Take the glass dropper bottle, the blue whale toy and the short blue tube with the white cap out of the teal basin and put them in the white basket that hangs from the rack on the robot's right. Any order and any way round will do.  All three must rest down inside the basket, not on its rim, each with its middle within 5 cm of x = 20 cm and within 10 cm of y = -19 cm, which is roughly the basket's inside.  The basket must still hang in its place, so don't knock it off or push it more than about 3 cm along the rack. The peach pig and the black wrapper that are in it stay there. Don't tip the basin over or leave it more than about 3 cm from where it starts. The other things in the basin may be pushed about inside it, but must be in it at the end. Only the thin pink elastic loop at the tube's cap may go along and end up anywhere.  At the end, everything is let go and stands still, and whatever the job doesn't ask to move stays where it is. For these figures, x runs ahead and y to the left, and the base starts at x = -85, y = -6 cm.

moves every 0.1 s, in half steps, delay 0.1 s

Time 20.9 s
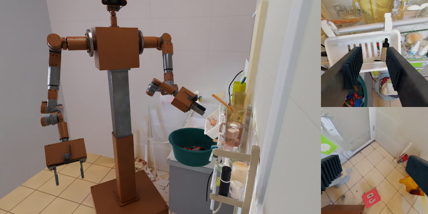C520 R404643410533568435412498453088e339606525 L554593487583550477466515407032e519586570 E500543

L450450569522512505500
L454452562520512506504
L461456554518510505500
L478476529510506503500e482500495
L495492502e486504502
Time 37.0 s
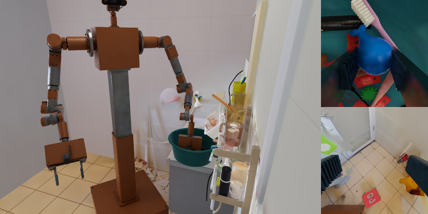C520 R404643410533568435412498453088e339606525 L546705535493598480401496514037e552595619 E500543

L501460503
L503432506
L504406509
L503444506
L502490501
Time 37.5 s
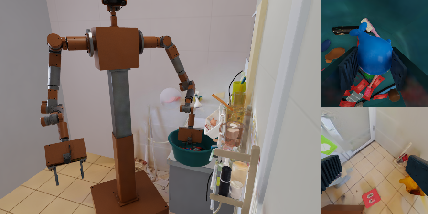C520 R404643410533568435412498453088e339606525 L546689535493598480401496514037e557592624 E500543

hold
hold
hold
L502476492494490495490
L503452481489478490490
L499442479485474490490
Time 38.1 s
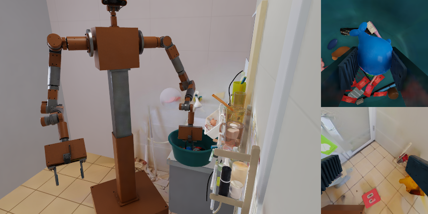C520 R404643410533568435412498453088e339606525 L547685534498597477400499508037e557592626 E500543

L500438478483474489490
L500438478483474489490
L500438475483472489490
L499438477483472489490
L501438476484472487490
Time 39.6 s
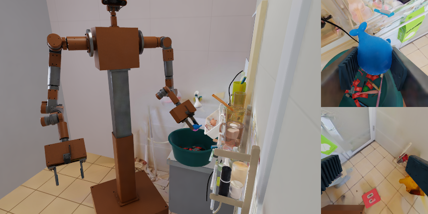C520 R404643410533568435412498453088e339606525 L552631515560569459432517429037e522606617 E500543

L506438467483474489490
L510442463484472487490
L517444450484472487490
L523450442483474489490
L528450438483474489490
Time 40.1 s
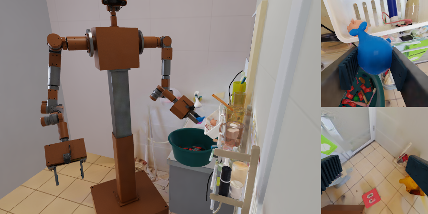C520 R404643410533568435412498453088e339606525 L555616505577555468455511411037e513604600 E500543

L529452436484472487490
L525476457490484493490
L522502480497496496490
L524508488499496497490
L524508488498496499490
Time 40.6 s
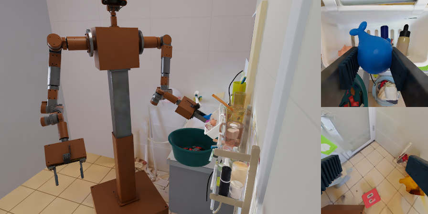C520 R404643410533568435412498453088e339606525 L562609494585546476471505405037e512598585 E500543

L515504492
L513510496
L519514494
L522516496
L520514497
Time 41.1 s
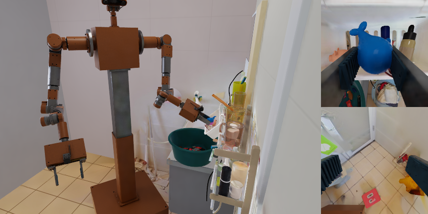C520 R404643410533568435412498453088e339606525 L567612491586546477472504404037e514597584 E500543

L520512497
L522514493
L513510496
L510508498
L515510497
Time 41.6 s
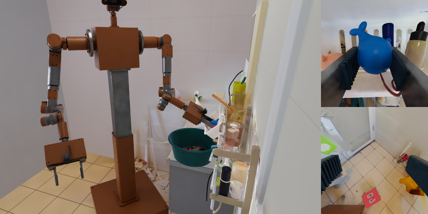C520 R404643410533568435412498453088e339606525 L571615490586545477472504404037e516596584 E500543

L510506498500500500519
L503500499500500500519
L500500500500500500514
hold
hold
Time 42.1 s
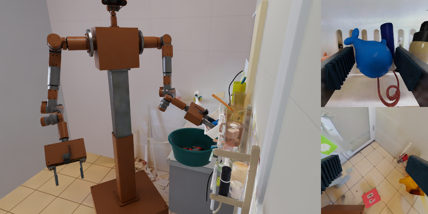C520 R404643410533568435412498453088e339606525 L573616490586545477472504404054e517596584 E500543

hold
hold
L490496502
L479490505
L477488506
L477488506
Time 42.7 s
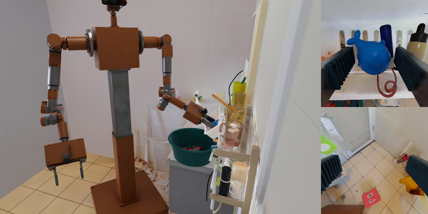C520 R404643410533568435412498453088e339606525 L571615491586545477472504404054e516596584 E500543

L479490505
L457474514
L431458525
L429458524500502500506
L439462522500500500506
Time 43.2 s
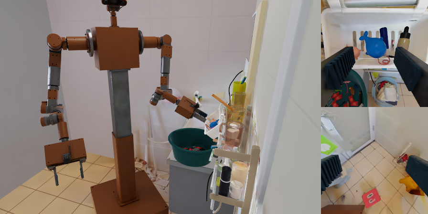C520 R404643410533568435412498453088e339606525 L559607495586545477472504404056e510597584 E500543

L467480512
L491496500
hold
hold
hold
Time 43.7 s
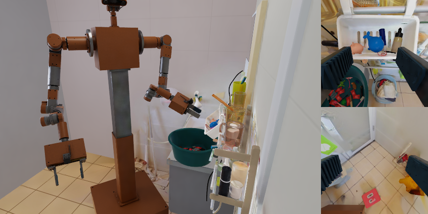C520 R404643410533568435412498453088e339606525 L552603497586545477472503404060e506598584 E500543

hold
hold
hold
hold
hold
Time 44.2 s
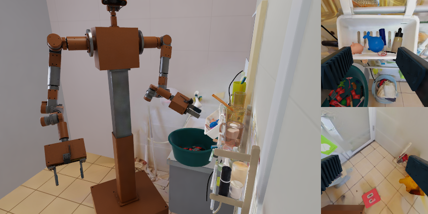C520 R404643410533568435412498453088e339606525 L553603497586545477472503404060e506598584 E500543

hold
hold
hold
hold
hold
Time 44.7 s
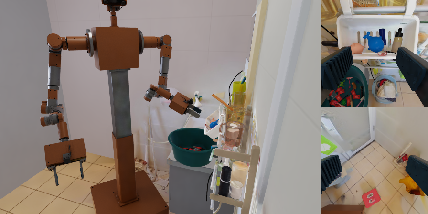C520 R404643410533568435412498453088e339606525 L553603497586545477472503404060e506598584 E500543

done
